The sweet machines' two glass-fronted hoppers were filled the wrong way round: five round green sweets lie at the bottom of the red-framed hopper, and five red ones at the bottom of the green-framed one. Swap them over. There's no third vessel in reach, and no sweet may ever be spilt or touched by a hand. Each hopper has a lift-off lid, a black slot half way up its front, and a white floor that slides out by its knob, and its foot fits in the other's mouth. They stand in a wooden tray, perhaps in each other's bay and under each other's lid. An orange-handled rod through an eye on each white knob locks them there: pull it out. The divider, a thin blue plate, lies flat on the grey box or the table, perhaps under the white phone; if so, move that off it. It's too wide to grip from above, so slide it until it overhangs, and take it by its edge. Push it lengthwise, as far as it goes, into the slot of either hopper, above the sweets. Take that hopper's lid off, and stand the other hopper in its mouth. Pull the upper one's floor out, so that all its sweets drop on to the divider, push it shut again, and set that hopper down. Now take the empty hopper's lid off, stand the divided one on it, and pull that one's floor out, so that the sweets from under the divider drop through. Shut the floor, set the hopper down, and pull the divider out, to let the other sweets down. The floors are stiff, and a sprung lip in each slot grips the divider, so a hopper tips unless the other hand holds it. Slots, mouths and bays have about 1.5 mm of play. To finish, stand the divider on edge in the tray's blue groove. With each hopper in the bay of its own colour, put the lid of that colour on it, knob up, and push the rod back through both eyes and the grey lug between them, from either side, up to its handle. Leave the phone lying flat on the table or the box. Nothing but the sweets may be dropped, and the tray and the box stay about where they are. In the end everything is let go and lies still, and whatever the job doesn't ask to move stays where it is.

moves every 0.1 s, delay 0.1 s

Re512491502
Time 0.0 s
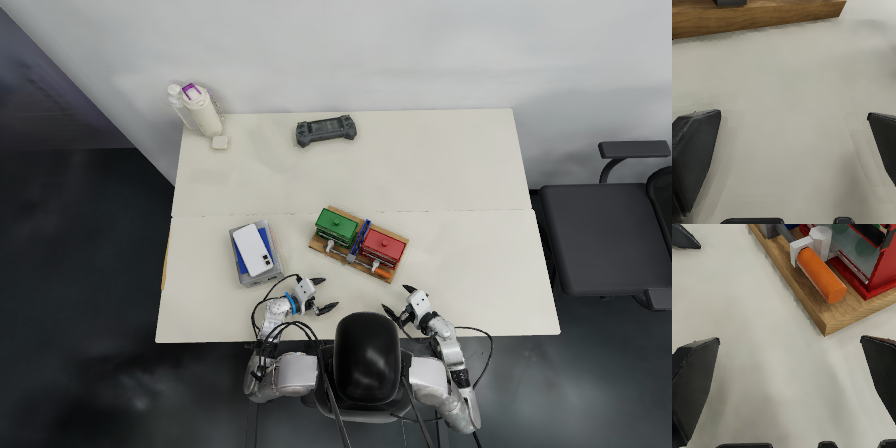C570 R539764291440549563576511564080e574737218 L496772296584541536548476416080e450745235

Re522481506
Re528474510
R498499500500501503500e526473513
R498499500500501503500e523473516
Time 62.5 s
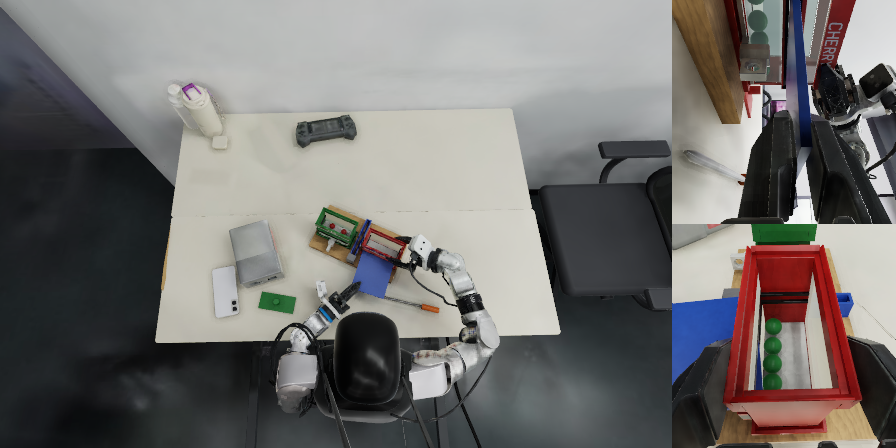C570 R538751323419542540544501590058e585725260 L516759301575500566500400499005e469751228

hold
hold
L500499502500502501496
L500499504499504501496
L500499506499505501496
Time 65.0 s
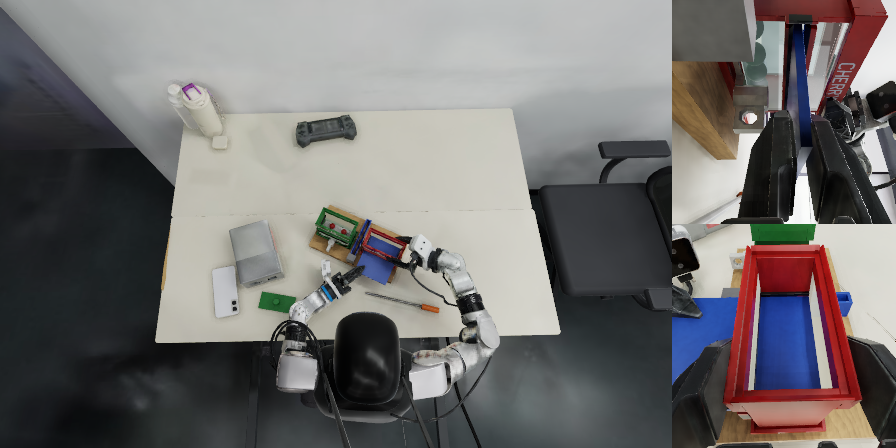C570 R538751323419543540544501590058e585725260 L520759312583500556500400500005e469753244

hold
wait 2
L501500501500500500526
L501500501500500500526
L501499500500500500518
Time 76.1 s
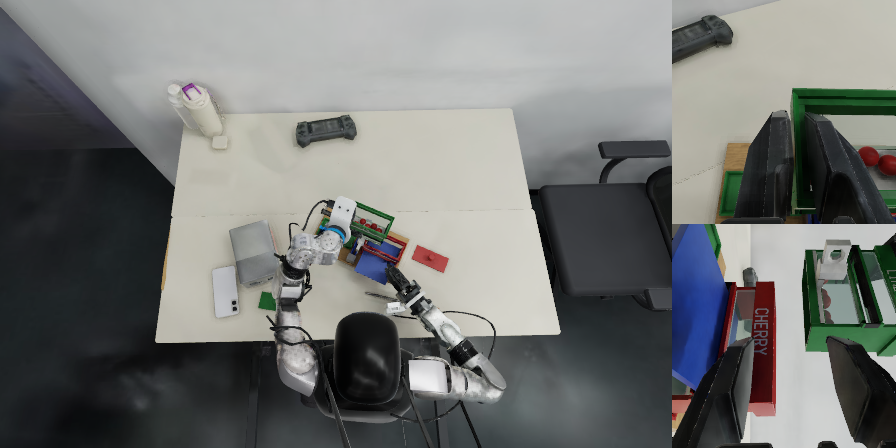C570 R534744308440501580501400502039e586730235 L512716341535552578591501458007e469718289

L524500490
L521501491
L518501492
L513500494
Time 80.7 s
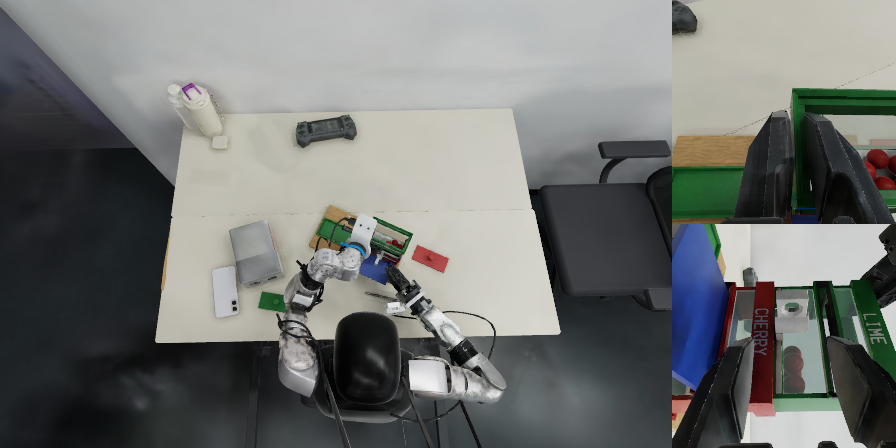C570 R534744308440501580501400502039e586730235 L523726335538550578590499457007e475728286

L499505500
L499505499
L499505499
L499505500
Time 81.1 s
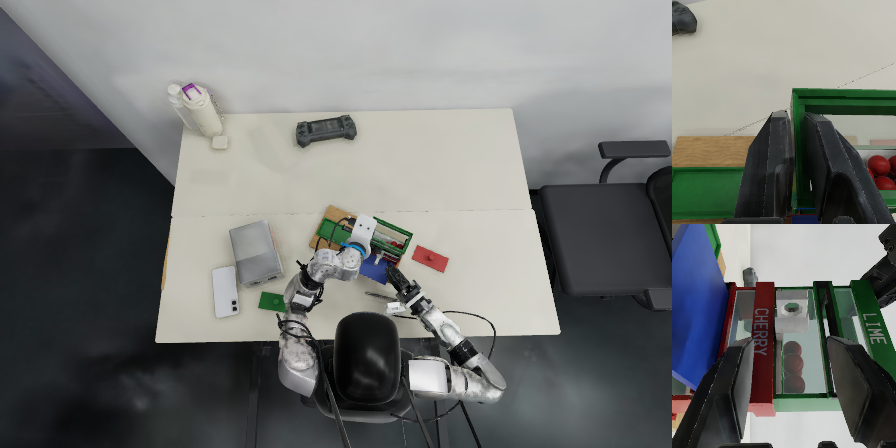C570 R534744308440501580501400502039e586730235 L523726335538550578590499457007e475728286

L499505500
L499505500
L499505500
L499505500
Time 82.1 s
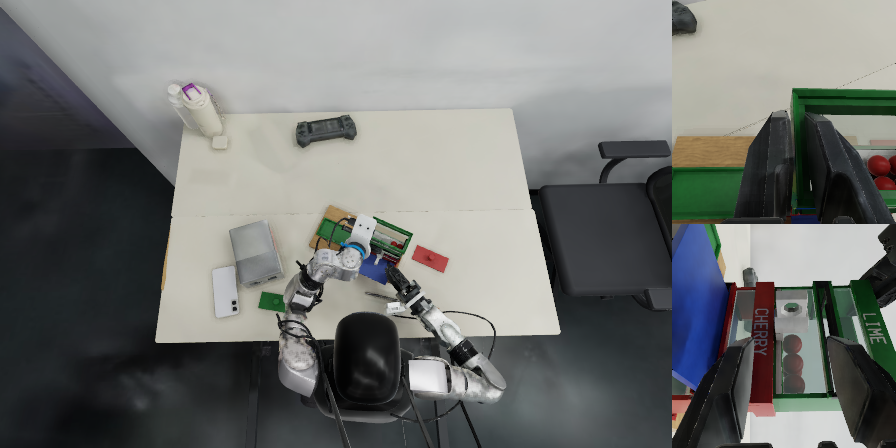C570 R534744308440501580501400502039e586730235 L523726335538550578590499457007e475728286

L500504499
L500504499
L500504499
L499504499
R495499508500501500500 L499504500
R489498516500502500500 L500503500
R487500519499503500500 L500503500
R489504518498503499500 L500503499
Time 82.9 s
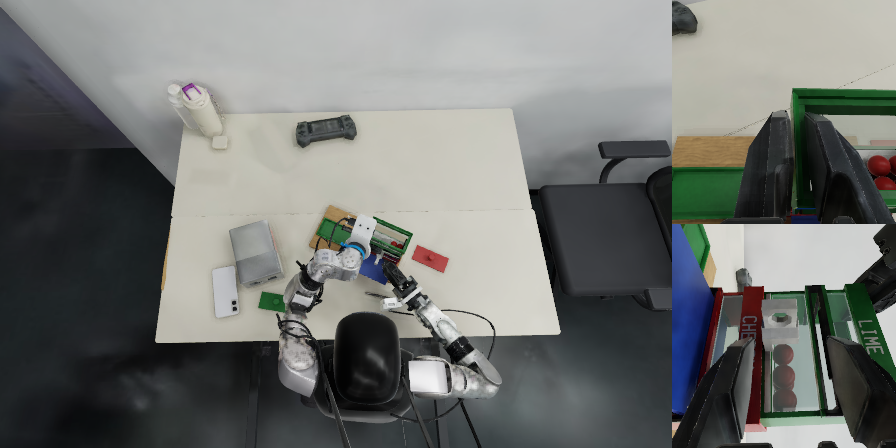C570 R531742312440499580502400500039e585733238 L523726335538550578590499457007e475728286

R491506515 L500503499
R492506513 L499503500
R496505507 L499503500
R499504503 L500503500
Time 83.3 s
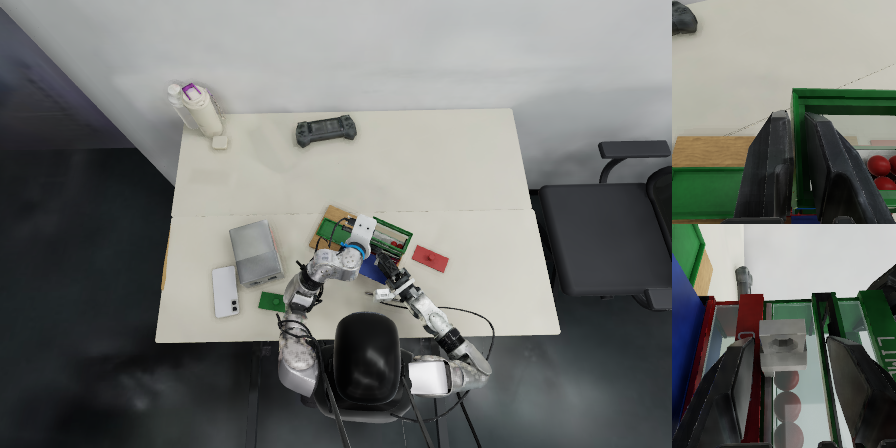C570 R528743317442500581502400501039e582736243 L523726335538550578590499457007e475728286

R500503500 L500503500
R501502500 L500503500
R500501501500500499460 L499503500
R500501500500500499460 L499503500
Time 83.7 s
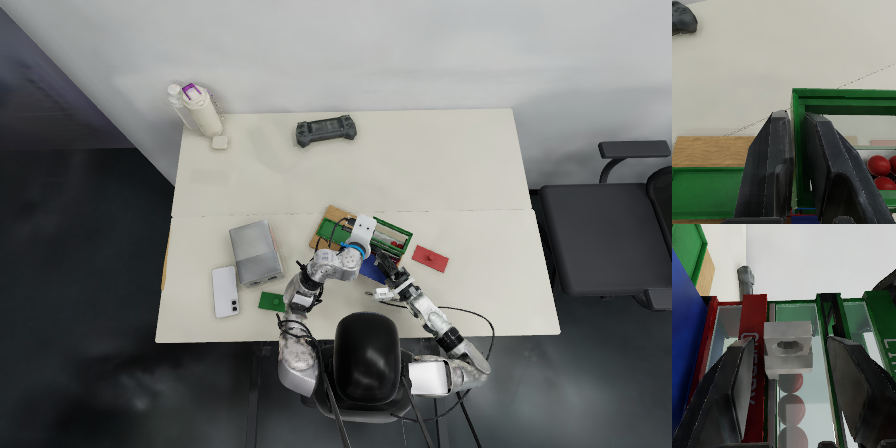C570 R527743318442501581502400502032e581737243 L523726335538550578590499457007e475728286

R500501500500500500476 L500503499
R500500500500500500476 L500503499
R500501500500500500476 L499503500
R497501493 L499503500
R494501486 L499503500
R494500488 L500503500
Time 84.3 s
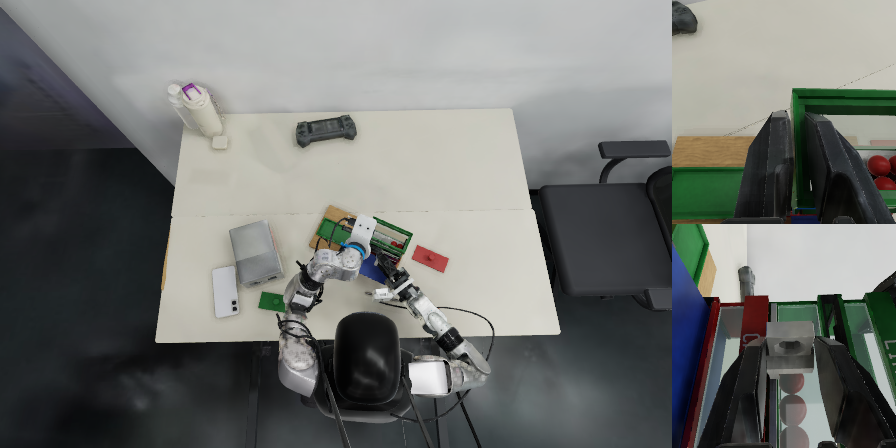C570 R527744317442501581501400502024e581737243 L523726335538550578590499457007e475728286

R494500488 L500503500
R494500488 L500503499
R494500487 L499503500
R495500491 L499503500
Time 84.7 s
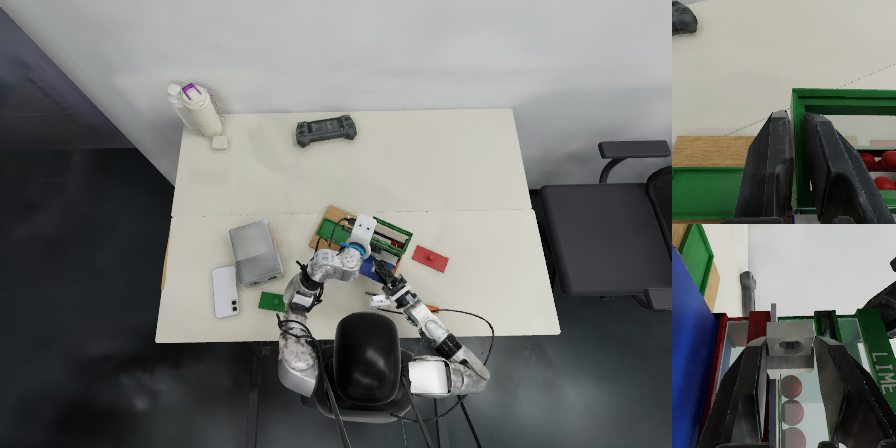C570 R525744312442501581501400502024e581737239 L523726335538550578590499457007e475728286

R496500492 L500503500
R496500492 L500503499
R495500491 L500503499
R495500491 L500503499
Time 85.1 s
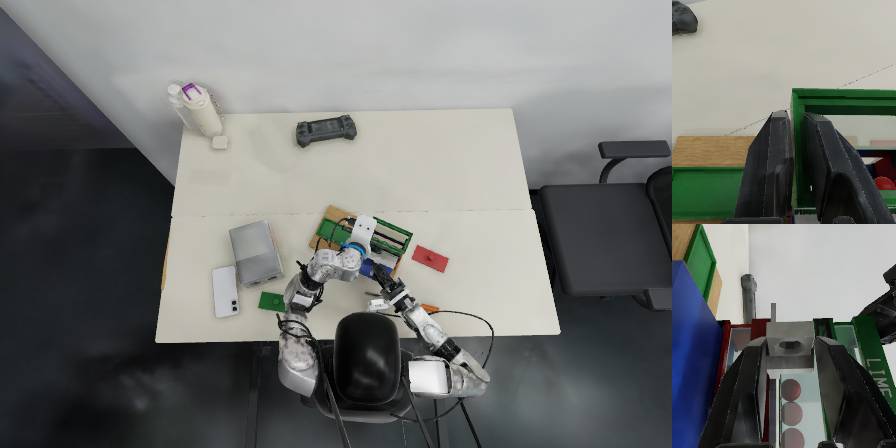C570 R524744310442501582501400502024e580738238 L523726335538550578590499457007e475728286

R495500491 L499503500
R496500492 L499503500
R497500495 L500503500
R498500497 L500503500
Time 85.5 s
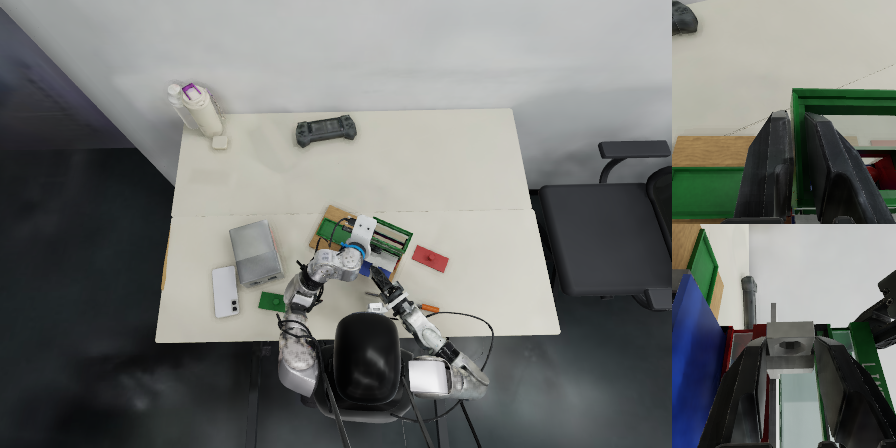C570 R523744308442501582501400502024e580738236 L523726335538550578590499457007e475728286

R498500498 L500503500
R498500498 L500503499
R498500498 L500503499
R498500498 L500503499
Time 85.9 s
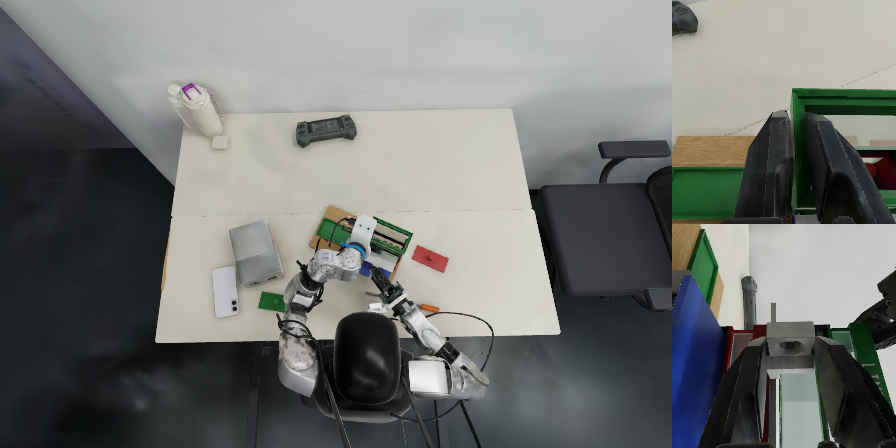C570 R523744308442501582501400502024e580738236 L523726335538550578590499457007e475728286

R498500498 L499503500
R498500498 L499503500
R498500498 L500503500
R498500498 L500503500
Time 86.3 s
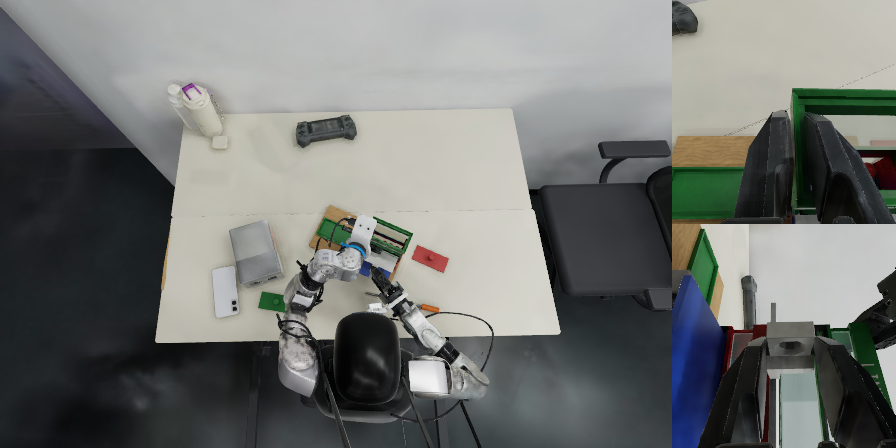C570 R523744308443501582501400502024e580738236 L523726335538550578590499457007e475728286

R499500498 L500503499
L500503499
L500503499
L499503500
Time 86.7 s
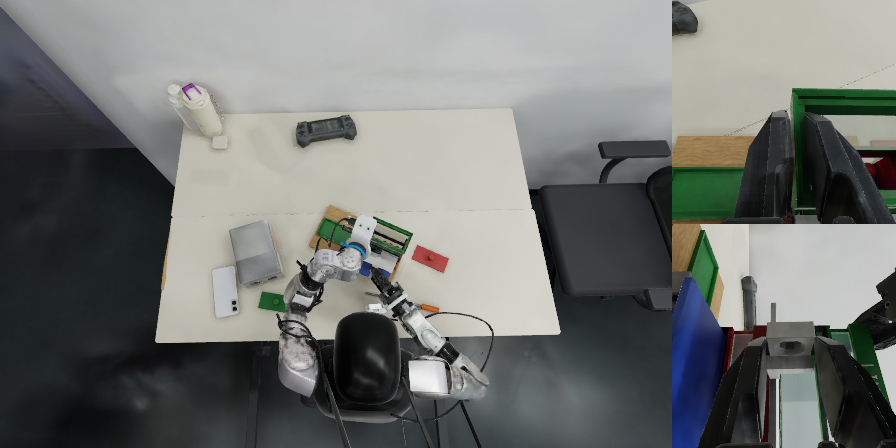C570 R523744308443501582501400502024e580738236 L523726335538550578590499457007e475728286

L499503500
R502500507 L499503500
R506500514 L500503500
R509501520 L500502499
R510501523 L501502499
R510501522 L501503499
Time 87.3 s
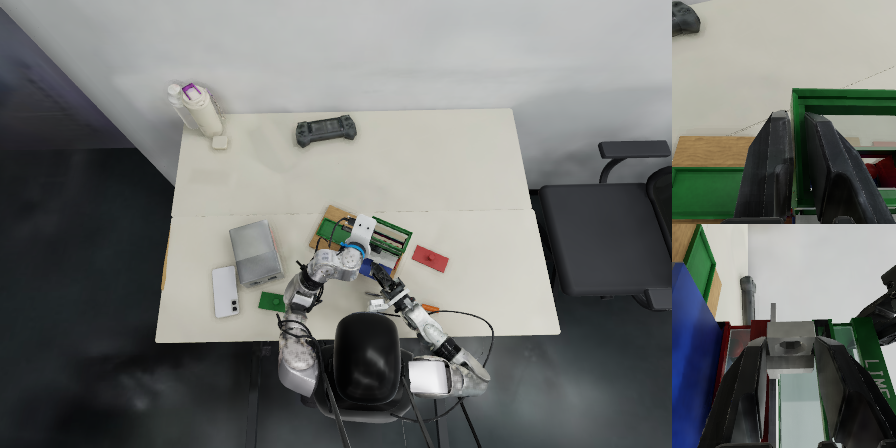C570 R524744311441500581501400501024e581737239 L523726335537549579591499458007e475728286

R510502520 L501503499
R508501516 L500502499
R507502514 L500503499
R505502509 L501503499
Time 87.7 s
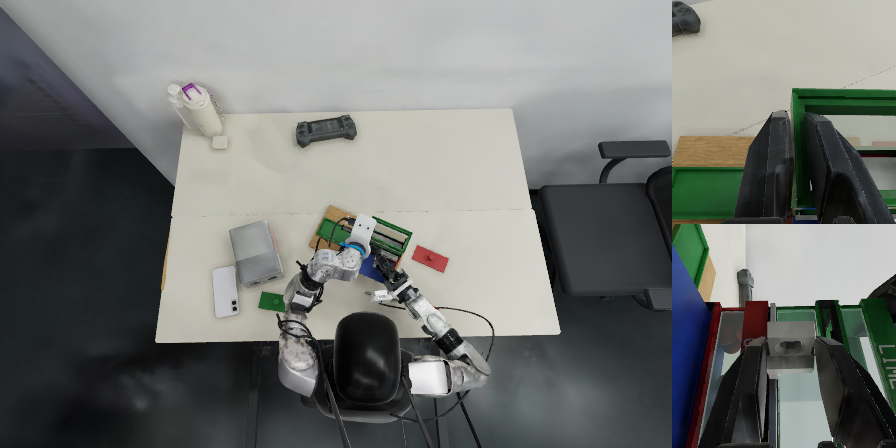C570 R527744317441500581501400501024e581737243 L523726335537549579591499458007e475728286

R504502506 L501502499
R503502504499502500515 L501503499
R503502504499502500515 L501503499
R503501504499502500512 L501502499
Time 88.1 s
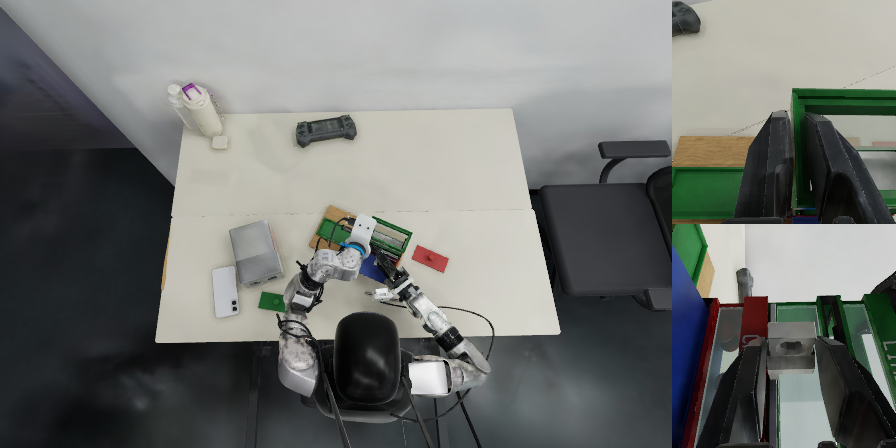C570 R527744317441500581502400501030e581737243 L523726335537549579591499458007e475728286

R505500505 L501502499
R505500505 L501503499
R505500505 L501503499
R505500505 L500502499
R510500497 L500503499
R515500491 L501503499
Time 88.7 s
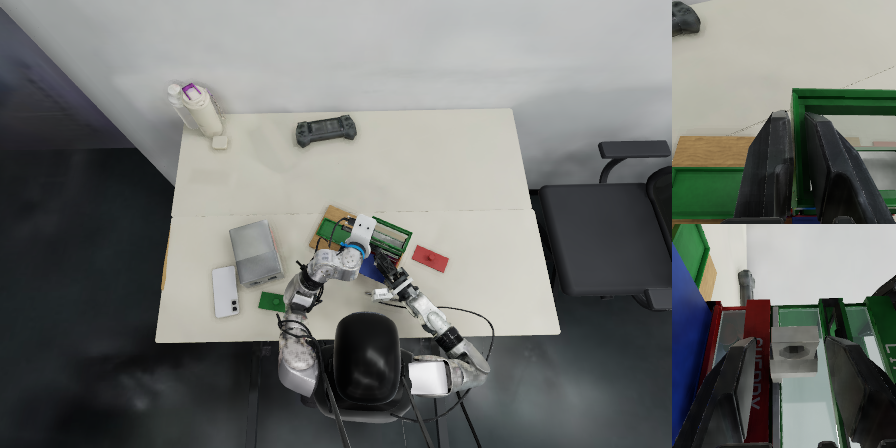C570 R527744317441501581501400502037e581737243 L523726335537549579591499458007e475728286

R516497489 L501502499
R511496496 L501503499
R509495497 L501503499
R509497497 L501503499
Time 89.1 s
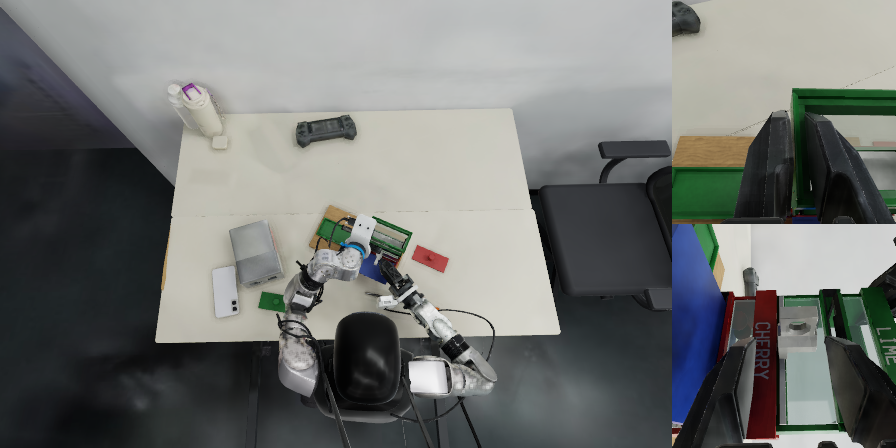C570 R530745312441501581501400502037e584734238 L523726335537549579591499458007e475728286

R510498497 L500503499
R510497498 L500502499
R510497498 L501502499
R510498498 L501503499
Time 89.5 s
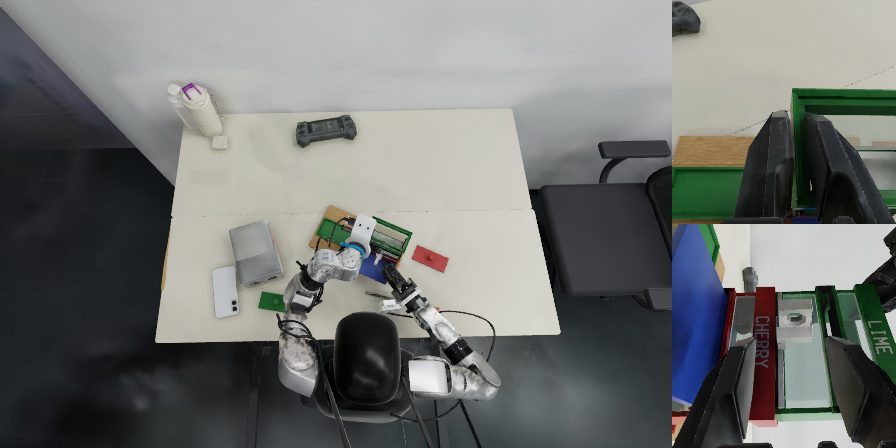C570 R532745310441501581501400502037e585732236 L523726335537549579591499458007e475728286

R509498498 L501503499
R507498500 L501502499
R506498502 L501503499
R505498504 L500503499
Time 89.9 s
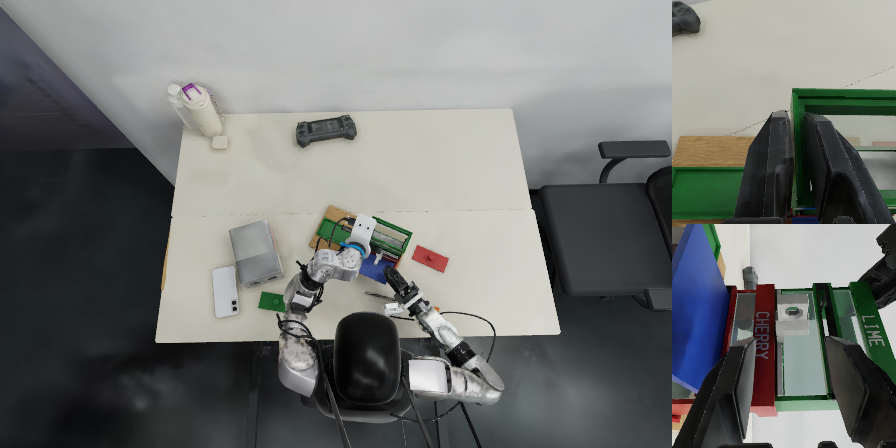C570 R533744308441501581502400502037e586731234 L523726335537549579591499458007e475728286

R505499504 L500503499
R505499504 L501502499
R505499504 L501502499
R505500504 L501503499
R506500505 L501503499
R505501504 L500502499
R505501504 L500502499
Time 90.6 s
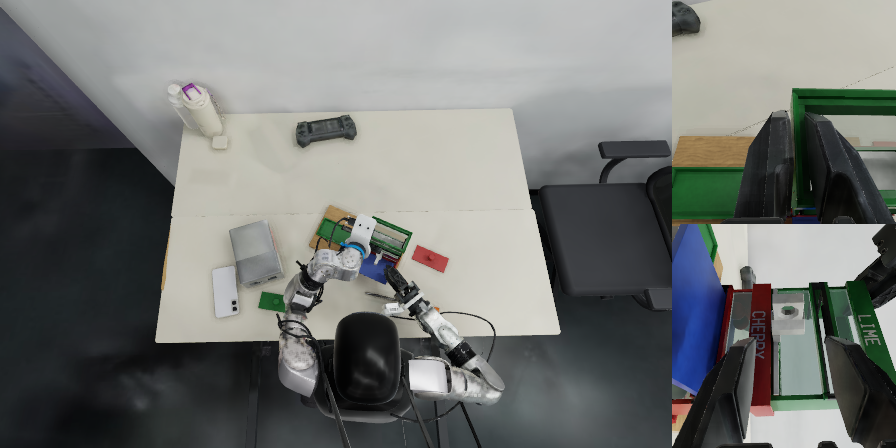C570 R533744308441500581502400501037e586731234 L523726335537549579591499458007e475728286

R504501503 L501503499
R504500503 L501503499
R504500503 L501503499
R504500503 L501503499
R504500503 L501502499
R504501503 L500503499
R503501502 L500503499
R503501502 L501502499
R503501502 L501502499
R503501502 L501503499
R503501502 L501503499
R502501502 L501502499
R501500502 L500503499
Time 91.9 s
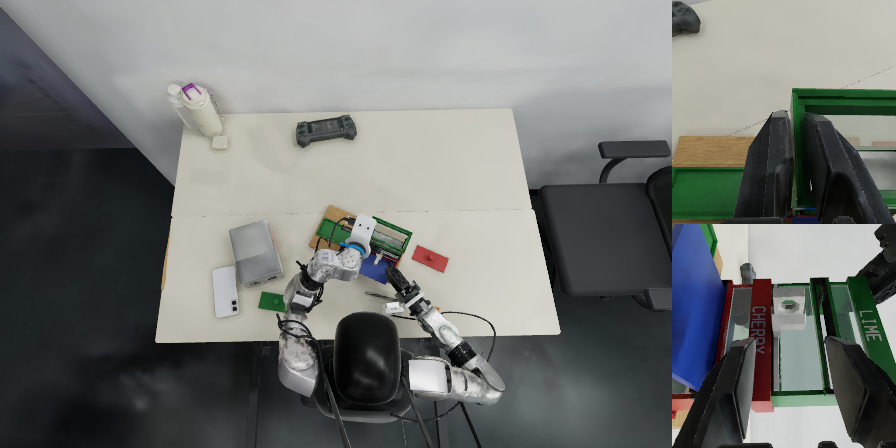C570 R534744308442500582502400501037e586731234 L523726335537549579591499458007e475728286

L500503499
L501502499
L501503499
L500494499
L500486499
L488481504
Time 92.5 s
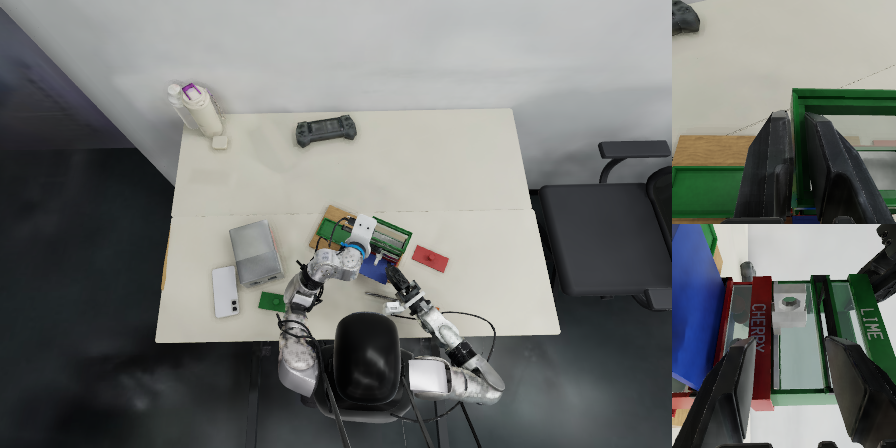C570 R534744309442500582501400501037e586731234 L523726335537551578590500457007e474727286

L475478511
L476480511
L475483512
L473484514501501497494
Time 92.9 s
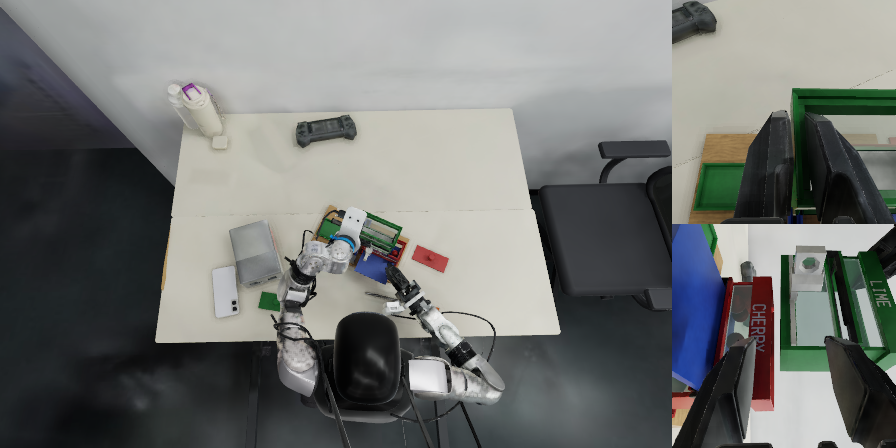C570 R534744309443500582501400501037e586731234 L516722338537553577590501456007e470723287

L466483517
L465486518502499498494
L465489518503499498494
L462491520503498499494e471484491
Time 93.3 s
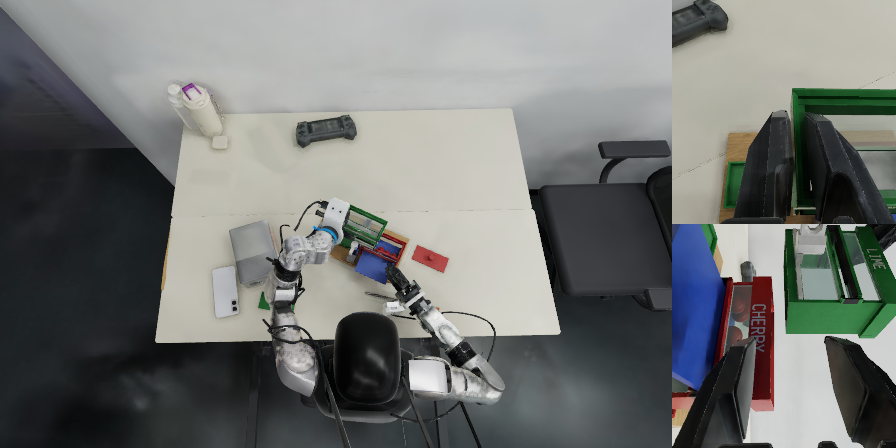C570 R534744309443500582501400501037e586731234 L505721343537554575590500456007e463720287

L466501518503499498494e473491488
L471511517503499499494
L477513515504500498494
L482517513505499499494
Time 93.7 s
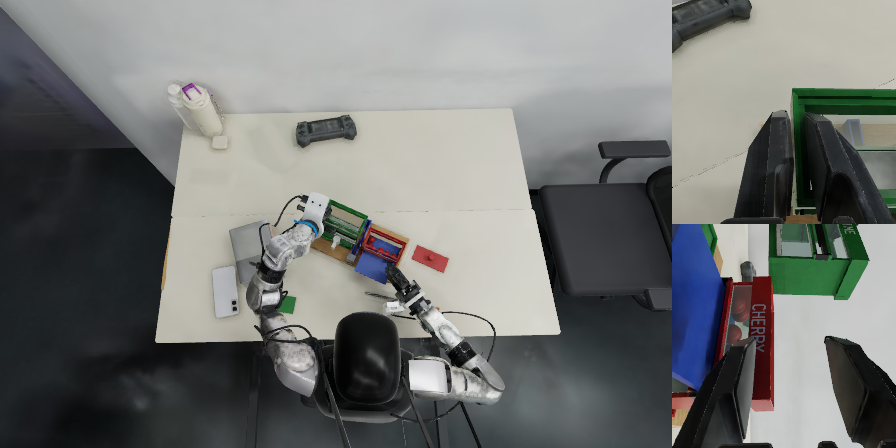C570 R534744309443500582501400501037e586731234 L493727348537556574590499456007e454718283

L488519510506498499494
L494516508506499499494
L498507507507499499494
L501502507506500498494
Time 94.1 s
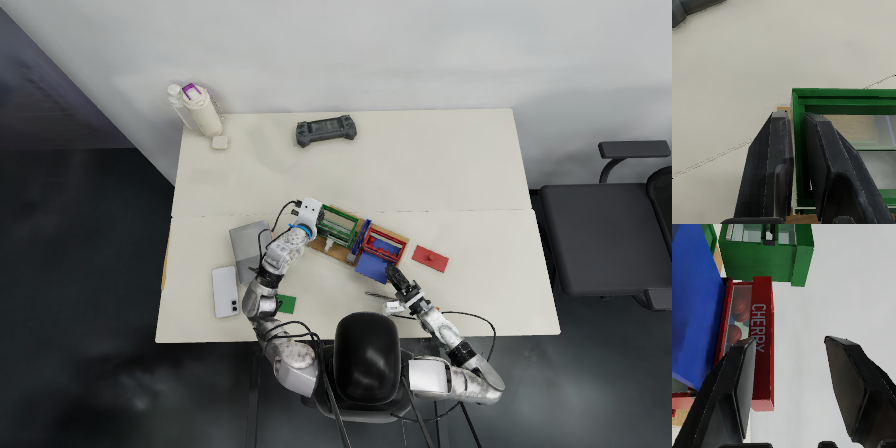C570 R534744309443500582501400501037e586731234 L489739350535557575591500458007e452723279

L501501506505499498494
L500498506505499498494
L498497505505499499494
L498495506505499499494
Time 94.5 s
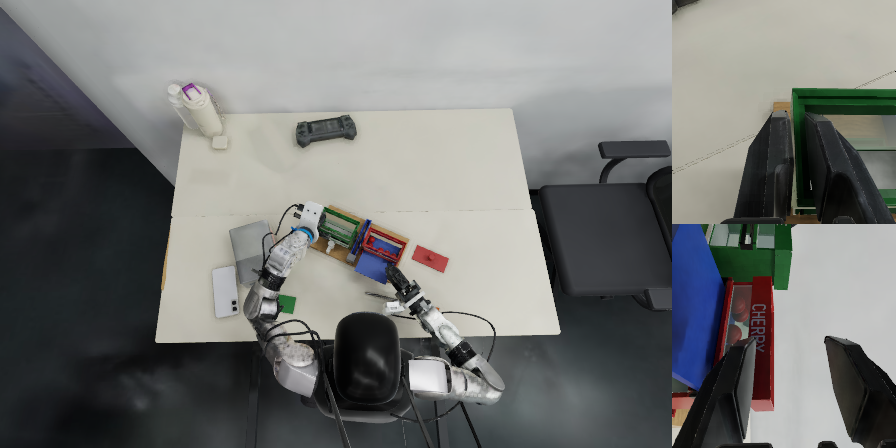C570 R534744309443500582501400501037e586731234 L490745350535556575590500457007e452726278

L499494506505499498494
L499494506505499498494
L498495505505499499494
L498493505505499499494
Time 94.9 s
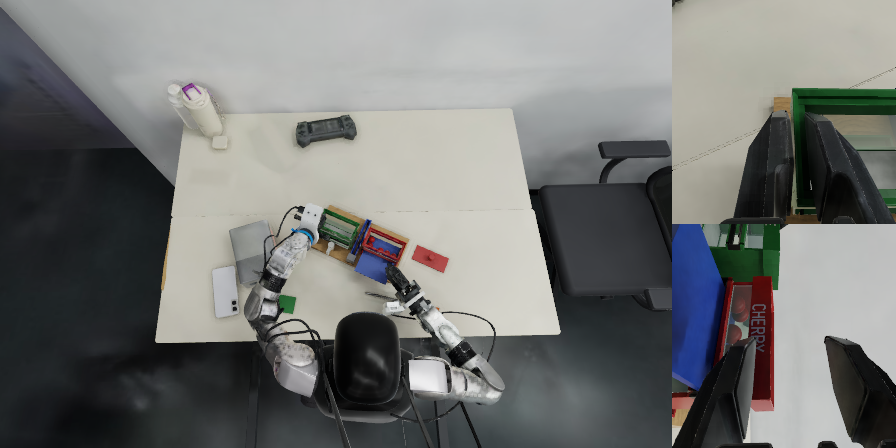C570 R534744309443500582501400501037e586731234 L490747350536555575590500457007e452727277

L498493505504499499494
L498492504503499499494
L497492504
L497492504
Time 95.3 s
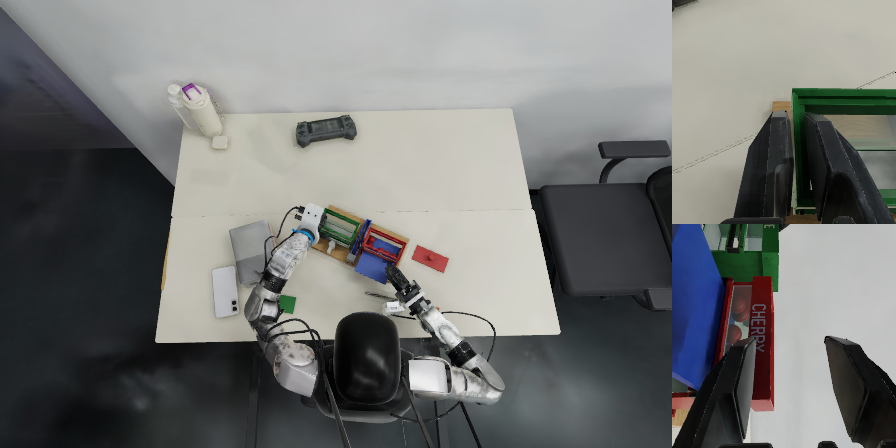C570 R534744309443500582501400501037e586730234 L490747350536554576590500457007e452728277

L497492504
L497492504
L497492503
L497492503
L497492503
L498492503
L498492503
L498493503
L498493503
L498492503
L498492503
L497493503
L498492503
L497492503
L497493503
L498492503
L497492503
L497493503
L498493503
L497492503
L497492503
R503500501493499503505 L497490504503499500494
R506500503486499506505 L496488505504499499494
R507499504481498509508 L495488506505500499494
R507497505479499511506 L494488508507500499494
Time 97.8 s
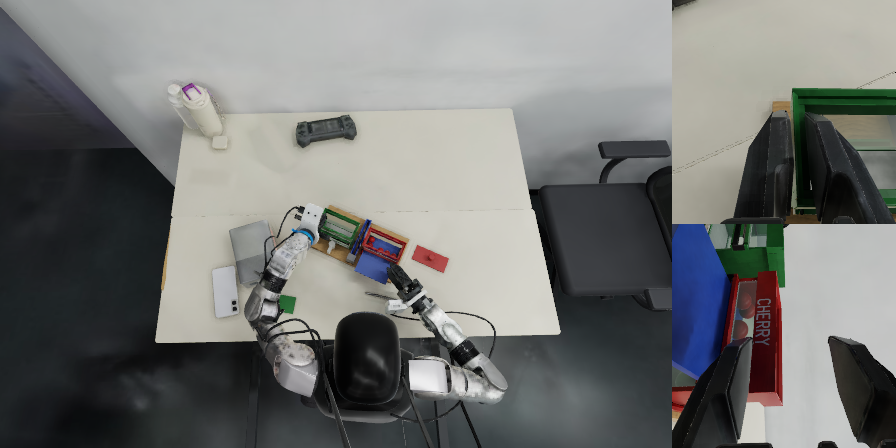C570 R536744310442506581505401512043e587729235 L490748350537554576590500457007e452728277

R508497504479499512508 L494488507506499499494
R509498504479499511505 L496489505505499499494
R510498504479499511508 L497489504504499499494
R510497505479499511506 L497488504504499499494
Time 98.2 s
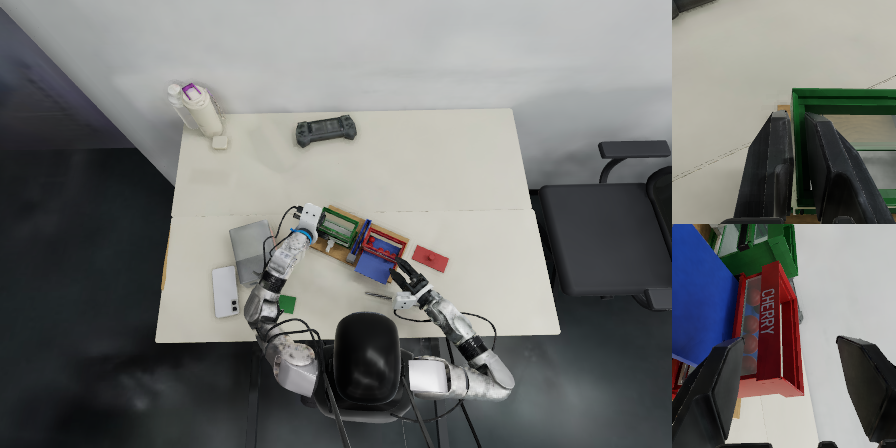C570 R539744311439519577518409536053e589724237 L489748351537552577590500457007e452728276

R511498505479500511508 L498488504504499499494
R511498505480500511506 L498488504504499499494
R511498505480500511508 L498488504504499499494
R511498505480500511506 L498488504504500499494
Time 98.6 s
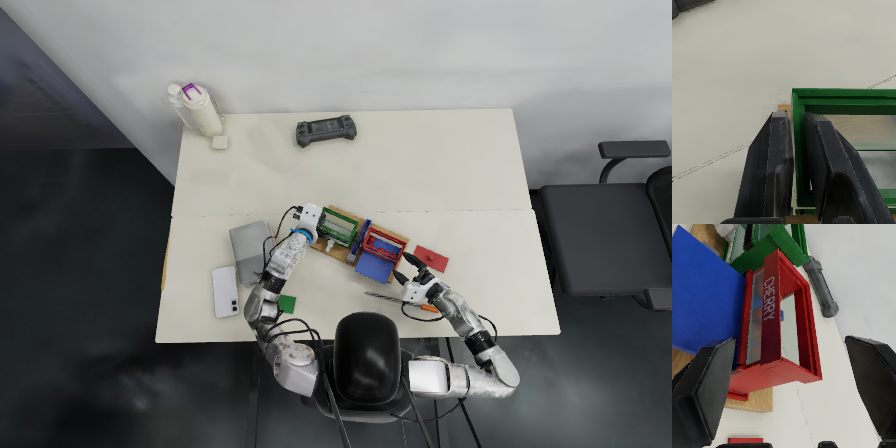C570 R542744312436529571529424558063e591721239 L489748351537552577590500457007e452728276

R511498505479500511507 L498488504504500499494
R511499506479500510505 L499489504503500499494
R511500507479500510506 L499490503
R510501506479500510500 L498490503
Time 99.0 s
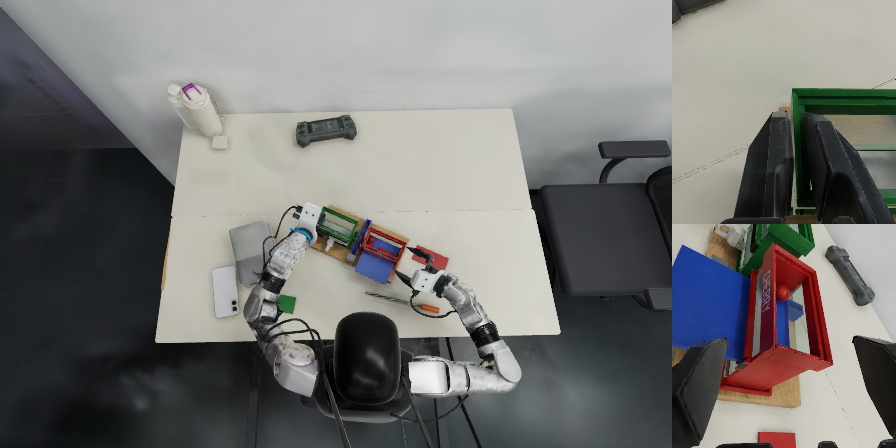C570 R545744313430536561537445575072e591719242 L489747351537551578590501457007e451728276

R510503506478500510500 L498491503
R509504506478501510500 L498491503
R507504507479501510500 L499491503
R506505507480501510500 L499491503
